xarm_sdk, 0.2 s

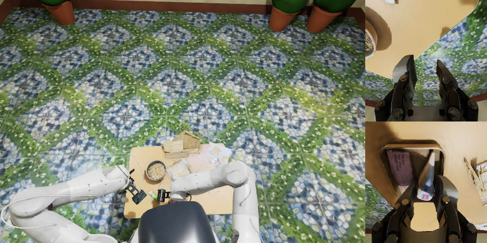R 265 -12 14, 1 0 -100, 100 -5 1, 27. L 288 268 124, 0 0 -100, -75 66 0, 35. Camera 72 -11 1275, 49 -1 -87, 1 -100 2
right.set_servo_cartesian([265.3, -11.8, 14.4, 179.6, 0.1, 87.1])
right.set_gripper_position(185)
left.set_servo_cartesian([287.8, 268.2, 123.7, 179.9, -0.2, -131.7])
left.set_gripper_position(233)

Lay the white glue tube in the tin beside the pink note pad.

right.set_gripper_position(138)
left.set_servo_cartesian([287.6, 268.1, 123.6, 179.9, -0.3, -131.6])
left.set_gripper_position(230)
